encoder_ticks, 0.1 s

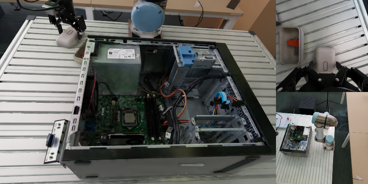R joints -9 -91 145 -145 -89 -260, 84 -339 14, 1 0 -100, -33 -95 -1, 88. Camera 735 -123 484, -59 11 -80, 5 99 10
1944,1017,3701,400,1034,-910,88

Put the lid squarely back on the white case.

1949,1016,3701,396,1029,-906,65
